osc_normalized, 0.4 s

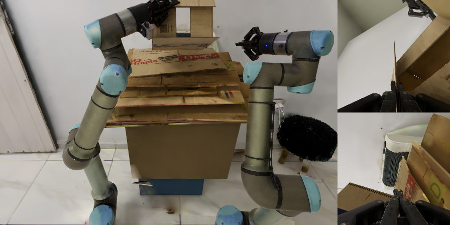R 328 -307 947, 80 54 -26, -21 -14 -97, 1. L 280 -30 1104, 50 -83 24, 49 5 -87, 4. Camera -564 1 1213, 83 -1 -56, -1 -100 1

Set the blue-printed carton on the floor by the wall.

[0.000, 0.000, 0.000, 0.000, 0.000, 0.000, 1.00, 0.265, 0.572, -0.003, 0.022, -0.146, 0.286, 0.99]
